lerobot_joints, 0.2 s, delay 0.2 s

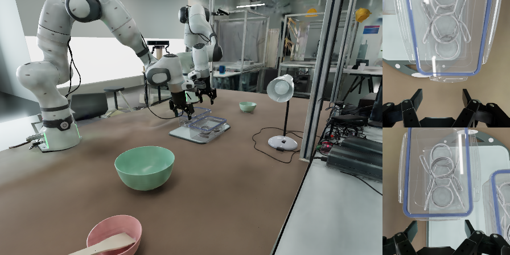R joints 28 24 24 -126 2 160 -43, 356 -31 74, 0 27 -96, 100 0 0, 88. L joints -37 10 -10 -131 16 130 32, 362 203 113, 1 23 -97, -100 0 -1, 76. Camera 1078 -961 465, -55 76 -36, 81 58 -1
{"right_j1.pos": 27.8, "right_j2.pos": 23.8, "right_j3.pos": 23.9, "right_j4.pos": -126.4, "right_j5.pos": 2.5, "right_j6.pos": 160.3, "right_j7.pos": -42.8, "right_grip.pos": 100, "left_j1.pos": -37.3, "left_j2.pos": 10.2, "left_j3.pos": -9.7, "left_j4.pos": -131.0, "left_j5.pos": 16.1, "left_j6.pos": 130.2, "left_j7.pos": 32.4, "left_grip.pos": 86}

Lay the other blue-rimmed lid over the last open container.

{"right_j1.pos": 29.2, "right_j2.pos": 14.8, "right_j3.pos": 25.0, "right_j4.pos": -129.6, "right_j5.pos": 0.9, "right_j6.pos": 154.9, "right_j7.pos": -37.4, "right_grip.pos": 72, "left_j1.pos": -32.4, "left_j2.pos": 17.1, "left_j3.pos": -9.3, "left_j4.pos": -115.7, "left_j5.pos": 4.8, "left_j6.pos": 123.2, "left_j7.pos": 46.3, "left_grip.pos": 23}
